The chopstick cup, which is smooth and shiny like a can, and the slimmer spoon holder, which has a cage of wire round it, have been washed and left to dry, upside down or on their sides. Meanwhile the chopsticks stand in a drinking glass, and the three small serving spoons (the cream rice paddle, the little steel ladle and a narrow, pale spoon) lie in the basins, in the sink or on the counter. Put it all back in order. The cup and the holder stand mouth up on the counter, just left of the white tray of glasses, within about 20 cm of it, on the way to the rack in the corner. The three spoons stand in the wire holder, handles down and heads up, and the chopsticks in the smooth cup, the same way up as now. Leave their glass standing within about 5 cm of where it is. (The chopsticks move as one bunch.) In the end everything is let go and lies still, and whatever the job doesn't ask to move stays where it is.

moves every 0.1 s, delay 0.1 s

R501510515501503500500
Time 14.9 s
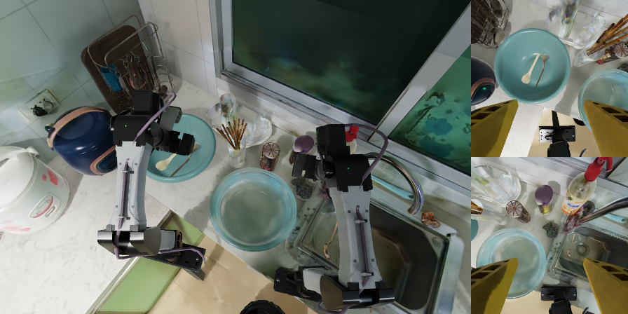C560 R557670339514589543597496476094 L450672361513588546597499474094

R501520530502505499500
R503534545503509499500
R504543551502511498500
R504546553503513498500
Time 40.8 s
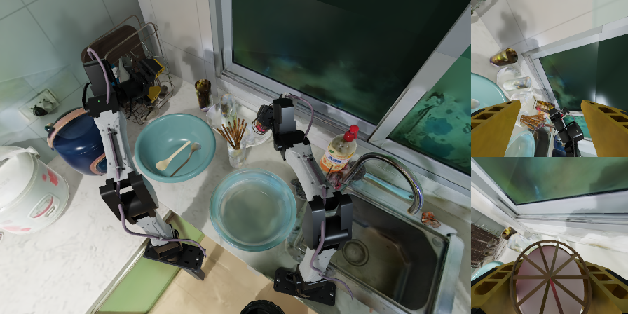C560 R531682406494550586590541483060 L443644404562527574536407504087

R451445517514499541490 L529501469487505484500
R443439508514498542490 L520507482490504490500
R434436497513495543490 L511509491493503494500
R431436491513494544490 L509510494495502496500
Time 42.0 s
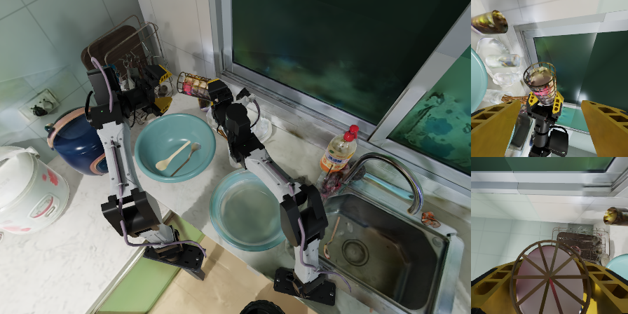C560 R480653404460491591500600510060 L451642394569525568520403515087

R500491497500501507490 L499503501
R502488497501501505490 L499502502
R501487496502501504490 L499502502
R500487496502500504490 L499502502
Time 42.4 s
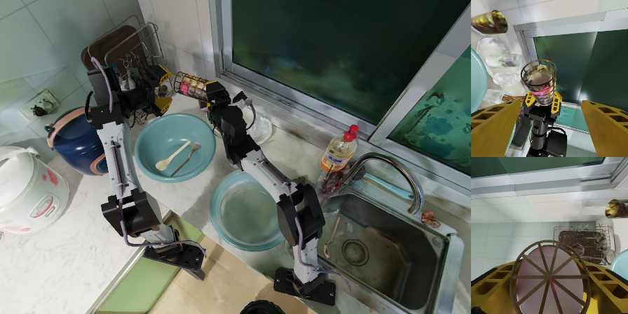C560 R479654404461491592494600507060 L451642394569526567521403515087

R500488496502500503490 L499502502
R499489496502500502490 L499502502
R499489496 L499502502
R498490496 L499502502
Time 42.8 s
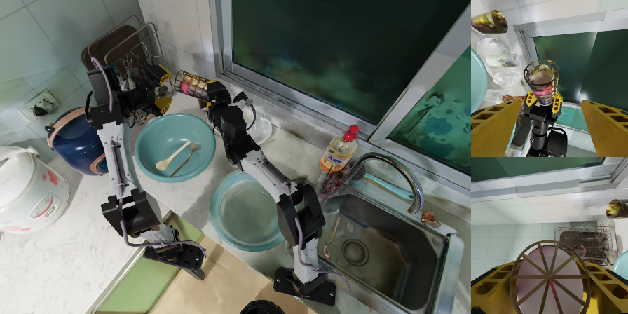C560 R479653404462490592492599508060 L451642394569526567521403515087

R498490496 L499502502
R499491497 L499502502
R501491498 L499502501
R502491498 L499502501
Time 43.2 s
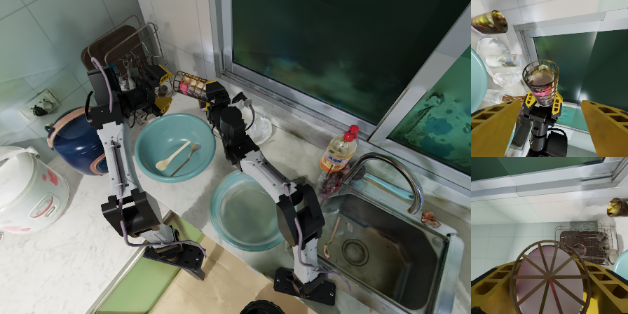C560 R479653404462490592492599508060 L451642394569526567521403515087

R502491498 L499502501
R501492498 L499502501
R501492498 L499502501
R501492498
R501492498
R501492498
R502492499
R501493499
R501494499
R501496499
R501498499
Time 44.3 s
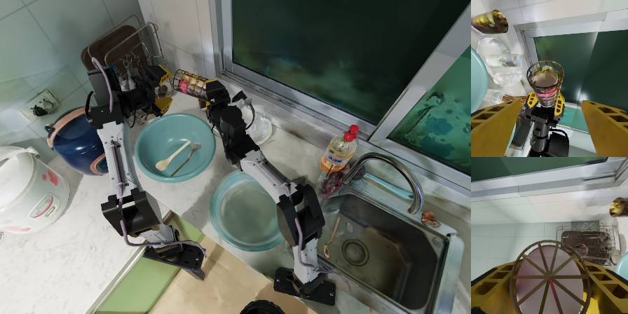C560 R479652404462488592491599509060 L451642394569526567521403516087

hold
hold
hold
hold
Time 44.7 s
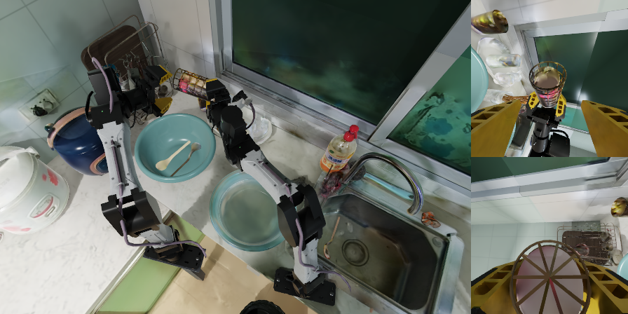C560 R479651403462488592491599509060 L451642394569526567521403516087

L509507507500500499500
L517514514
R500502501 L525517520498500498500
L526514522497498497500
L525511526497497498500
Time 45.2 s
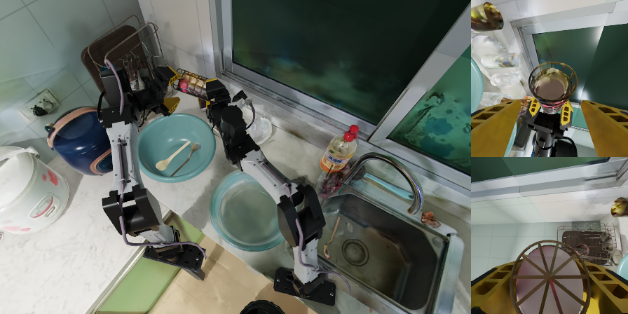C560 R479651403462488592491599509060 L457647398572524565521403512087

R500502500 L524512528496496498500
L514508521496495499500
L504503512497495499500
L497497506499495500500
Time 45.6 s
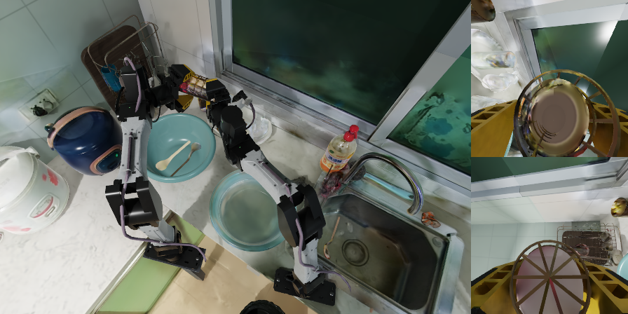C560 R479651403462488592491599509060 L465651405573525564520403515087

L498495504501496500500
L498494503501497500500
L499494502501497500500
L499495501
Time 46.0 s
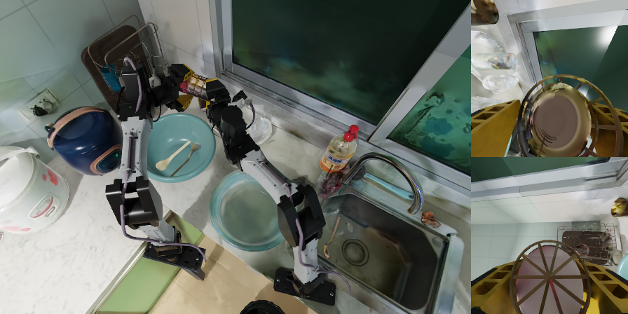C560 R479651403462488592491599509060 L465651406571526566519403517087

L500495501
L501494500
L501495499
L501495499
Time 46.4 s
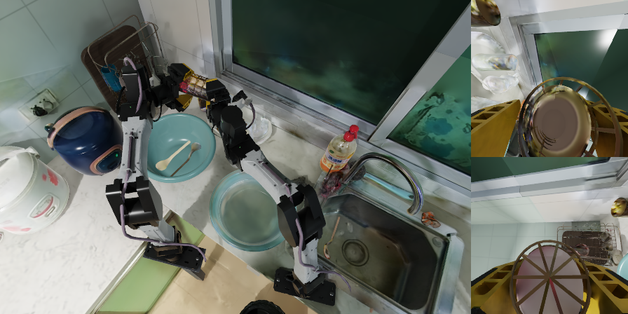C560 R479651403462488592491599509060 L465651406570526567519403518087

L500495499
L500495498
L500495499
L500495499
L500495499
L500496499
L500496499
L500496499
L500496499
L500497499
L500498499
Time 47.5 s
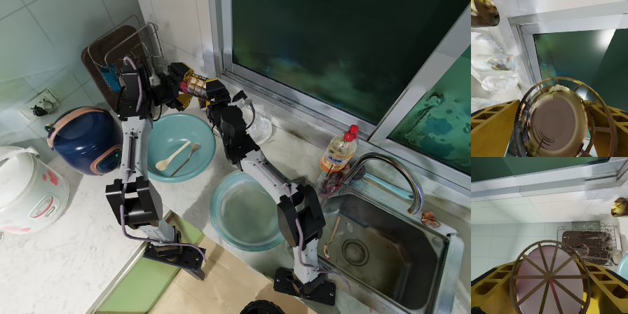C560 R479651403462488592491599509060 L465650406570525567519403517087

hold
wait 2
L500499499501500500460
L500499499501500500460
L500501498500500500460
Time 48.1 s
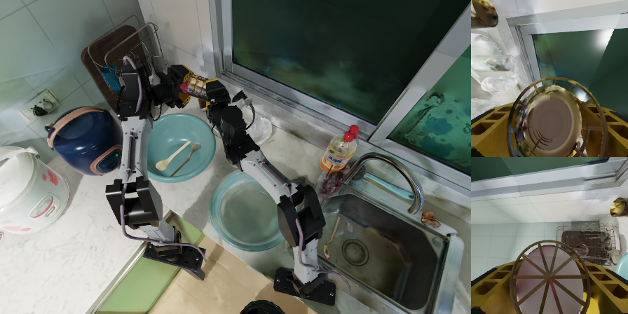C560 R479651403462488592492599509060 L465650407570525567519403516064

L500503498499500500460
L500503498499500500460
L500503498499500500460
R501499501500500501530 L500503498
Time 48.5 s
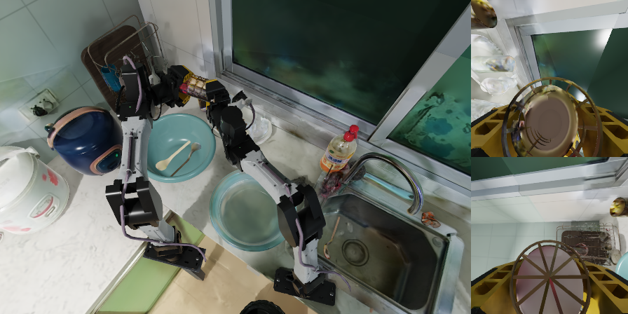C560 R479651403461488592492599509060 L465649407570524568519403515061

R501499501500500501530 L500503499
R501500501500500500524 L500503499
R498509504
R498510505
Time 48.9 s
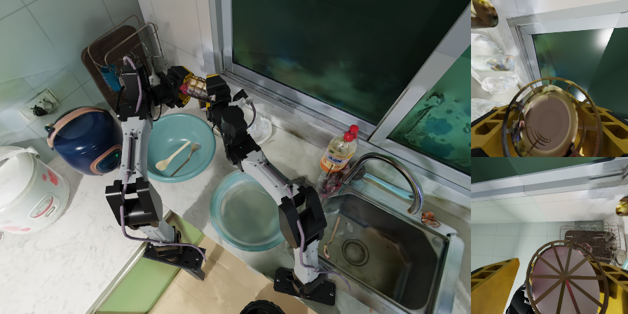C560 R479648402462486591490599511089 L465650406570525567519403516061

R498510504
R498509504
R505512488
R512514471
R525519454496500497500 L492500515500496505490
R533516444496500495500 L484498530502492511490
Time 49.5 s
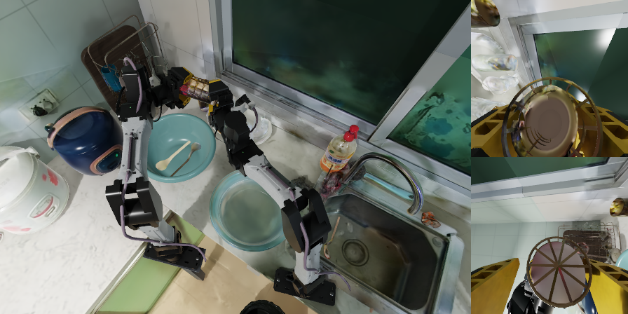C560 R482652398462487591491599510089 L465651406569526567520404518061

R540520443495499493500 L475501545504488520490
R545527447494499490500 L469507555506485526490
R547541455491498486500 L466519554505484531490
R551552463488498483500 L465525551505485535490
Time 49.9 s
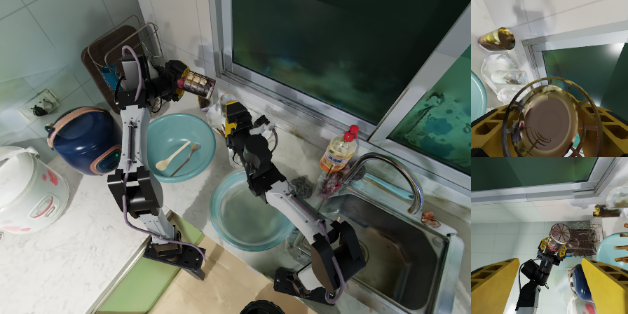C560 R497654378462493592495600505089 L459654417556538574534408521061

R551558468487497481500 L467528546503486537490
R549559469488496481500 L467528544503487539490
R548560470488495481500 L466528542503487539490
R547562471487494481500 L465528540502487540490
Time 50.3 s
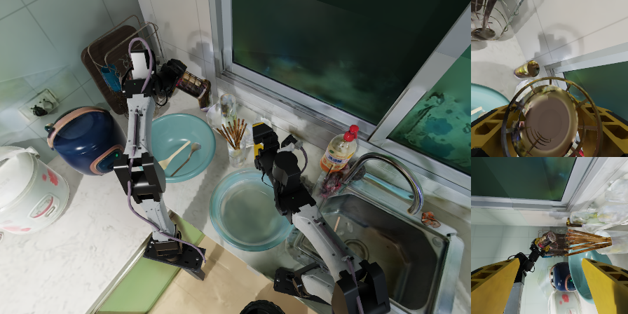C560 R517667367465512593512599492089 L450665430530553579560425527061

R546564472486493481500 L465530539501486540490
R544564472486492481500 L465530539500486540490
R543564471487492481500 L466532540500486540490
R542564470487491481500 L466532541500486540490
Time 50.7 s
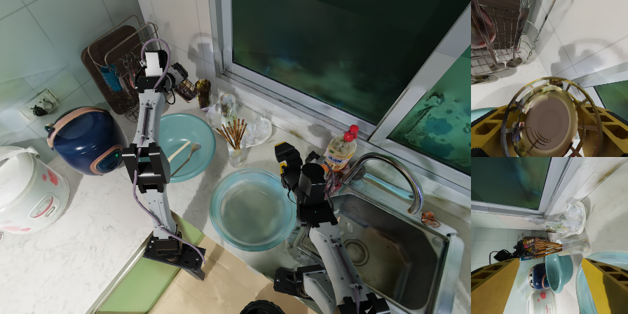C560 R537684358471532590528593477089 L443679440501560580580452535061

R542564470487491482500 L469537541500485539490
R542563469487491482500 L472542540500485537490
R541563468487491482500 L477546534500487532490
R541562467487490483500 L480547528499488527490
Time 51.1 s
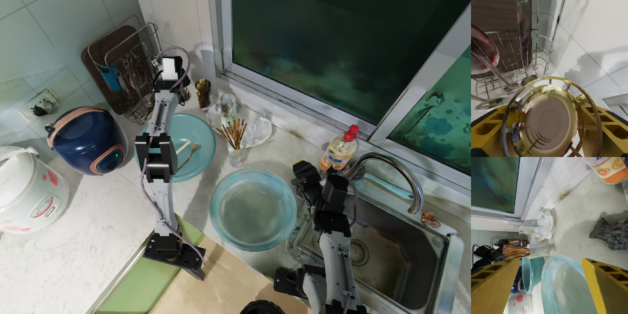C560 R556701349479550584543582462089 L437694454472555579588482544061

R540562467487490483500 L483544517499490520490
R540565467486490484500 L486545510498492514490
R539566465485489484500 L489546503497494510490
R540565464485489485500 L492547501496495507490
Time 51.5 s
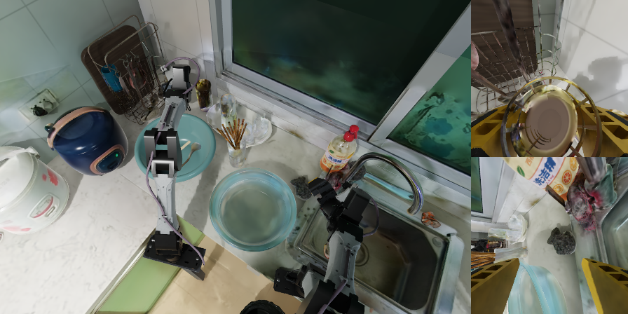C560 R574717339488564576555567451089 L433706460459547578587494549061

R538565465485488485460 L494547500495496505490
R536566465485488485460 L496544500496496504490
R534570468484487485473 L496541500497497504490
R534572470482487485492 L496538500497497504490
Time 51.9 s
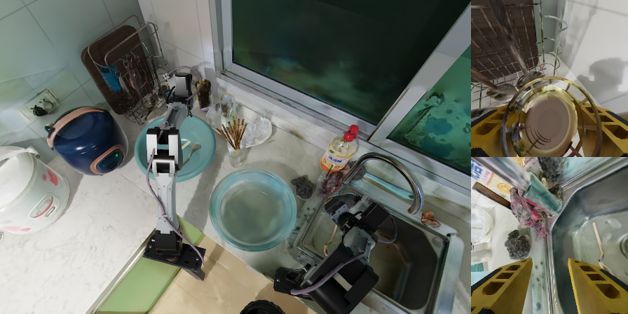C560 R591735330497576565567550445048 L432717460458547577587496550061

R528578475479487487500 L496531499497497504490
R525579481477487487500 L496524499497497504490
R521578489477487486500 L497517499497497504490
R519576494477488486500 L497514500498497504490
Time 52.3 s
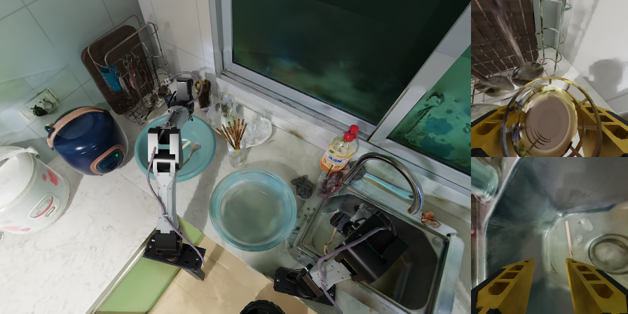C560 R602758325503587549578528445043 L432722460457548577587497550061

R510571497478489488500 L497513500498497504490
R503566497479490490500 L497513500498497504490
R499544494484493494500 L497512500498497503490
R496525492489496497500 L498507501499498502490
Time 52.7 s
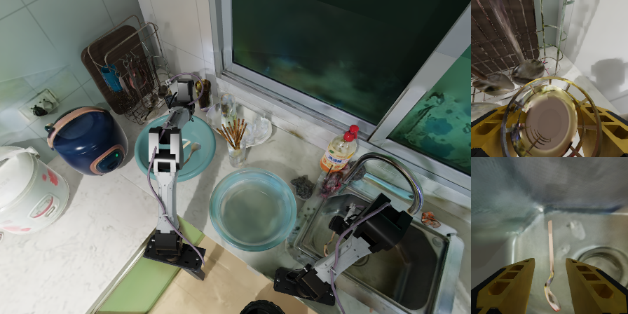C560 R608779327511594532586507450043 L432724460455547576586499551061

R496511492494498499500 L498503501
R494509494496498501500 L498503501
R491510494497498502500 L498503501
R490510495497498502500 L499503501
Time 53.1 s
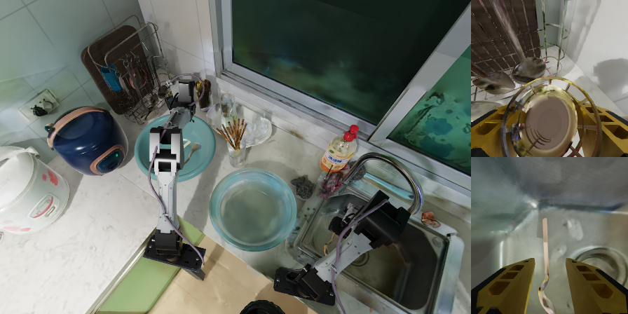C560 R609781326514595528587501451043 L432724460454547575585501552061

R491509495498498503500 L499502501
R493506496 L500502501
R495503497 L500502501
R496502498 L501502500
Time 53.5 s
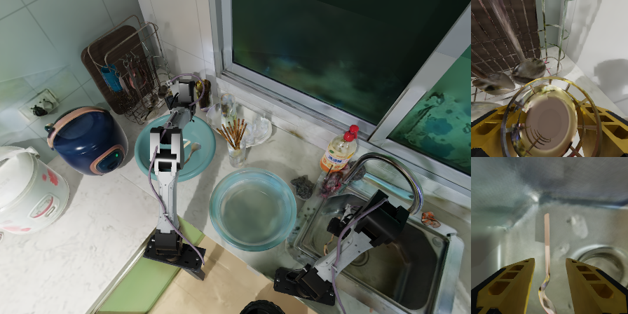C560 R607783325513596526588501452043 L432724460453546575585501552061

R497501498 L501502500
R497501498 L502502500
R497501499 L502502500
R497501499 L501502500
R497501498 L501502500
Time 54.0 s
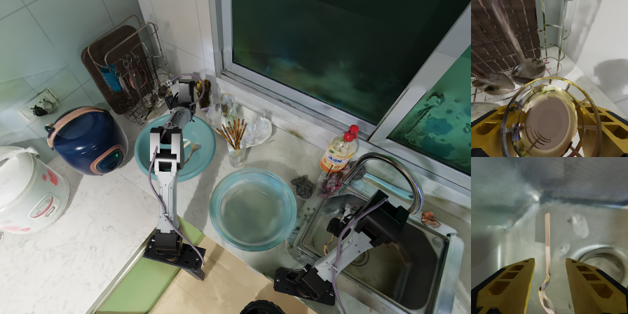C560 R607783325513596526588502452043 L432724460453546575585501552061

R498500498 L501502500
R499500498 L501502500
L501502500
L502502500
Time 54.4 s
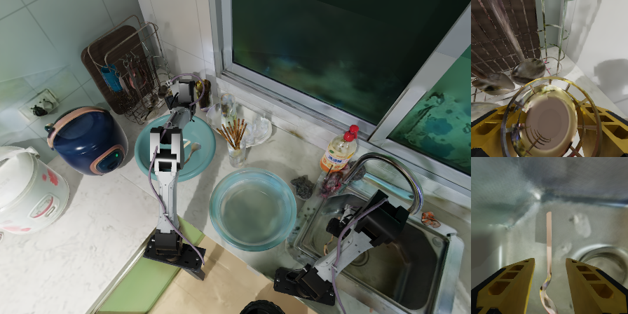C560 R606783325512596526588502453043 L432724460453546575585501552061

L502502500
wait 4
L500501499499500500518
L500501499499500500518
L500501500500500500516
L499497501
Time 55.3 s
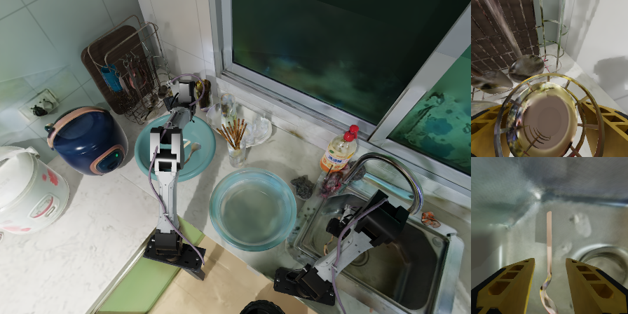C560 R606784325511596526588503453043 L432726460455548575586501551077

L498495500
L498495500
R501506503498500500500 L498496500
R502512506497500501500 L498497499
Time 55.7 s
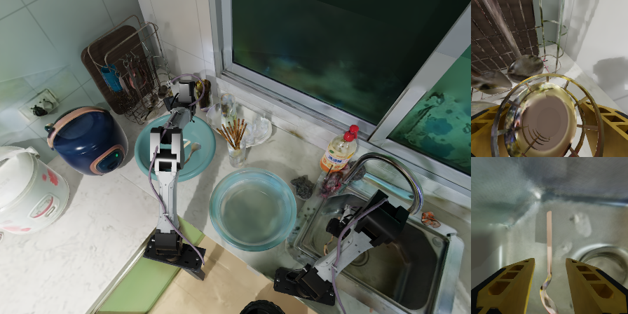C560 R606784325511596526588503453043 L432726460455548575586501551077

R504518508496500501500 L498497499
R507519512496500500500 L499498499
R508516512497500498500 L498498499
R509513510499501498500 L499498499
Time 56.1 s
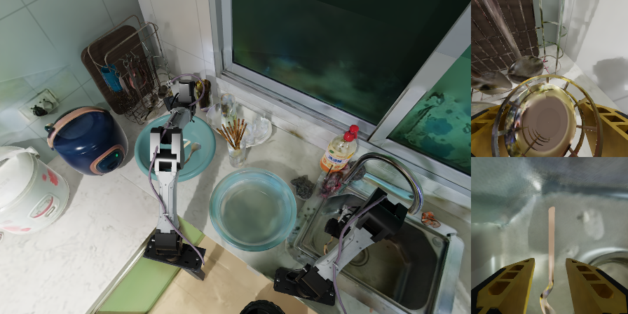C560 R606789326507597523589504454043 L432726461454547575586501551077

R508512508499502497500 L499499499
R509514509500502497500
R509514509500502497500
R508513508
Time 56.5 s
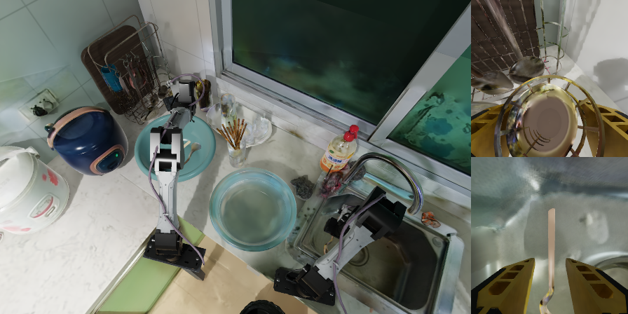C560 R606790326508597522588503453043 L432725460454547575585501552077

R500500500500500500500
R500500500500500500500 L500500500
R500496499
R500496499
R499497499500500500460
R500498501500500500460
R501498501501500500481
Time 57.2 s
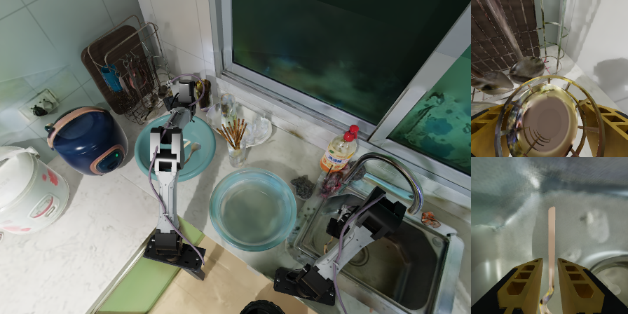C560 R606790326508597521588503453013 L432725461454547575585501552077

R502497502501500499494
R502497503501500499494
R502498503501500499494
R502497502
R502498502
R502498502
R502498502
R502498502
R502498502
R502498502
R502498502
R502498502
R502498502
R502498501
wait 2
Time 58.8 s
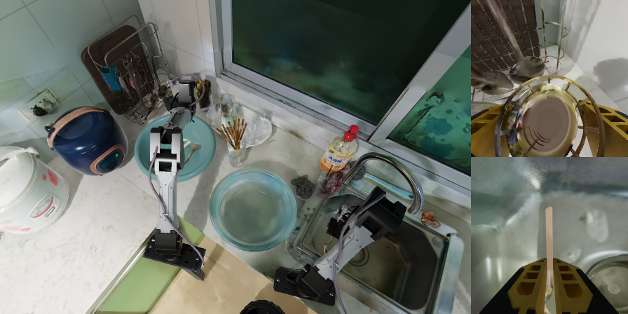C560 R606790326508597521588503453006 L432725460454547575585501552077

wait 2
R500486500 L501491498
R499472500 L502482497
R498456498500502501494 L506470490
R498449497499504501495 L510456484
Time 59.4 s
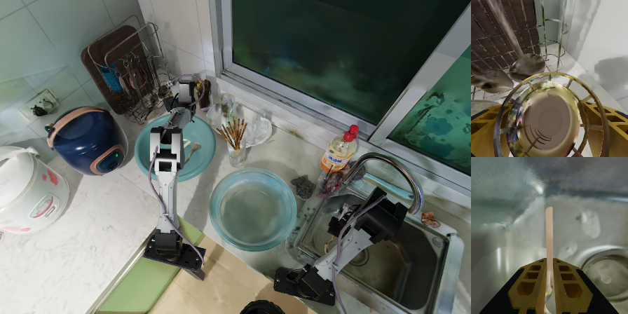C560 R605784326507597521588503453006 L432727459454549574585502552077

R494443495498507503494 L517435474505502500500
R492438495497510504494 L524423468507503500500
R488435496496514505494 L528419460509508500500
R488432500497516505494 L530424456510512500500
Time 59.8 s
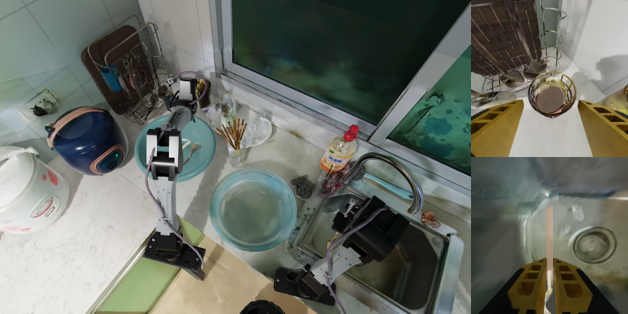C560 R601764322502599516585507447007 L437713451456548576587502549077

R485432503498517505494 L531433452511519500500
R479434500498518506494 L534439451511525501500
R468441498499517509494 L537446450512531502500
R460446498500516512494 L540450451513535503500
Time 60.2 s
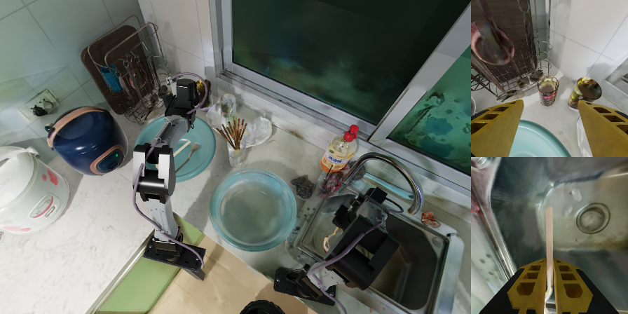C560 R593742318495599510575510435007 L444693434469538587594497535077

R453449504502514515494 L542457450514537504500
R448450510503513517494 L543461449514538505500
R446450520504512518494 L544465448514539506500
R445450527504512520494 L544466448515539506500
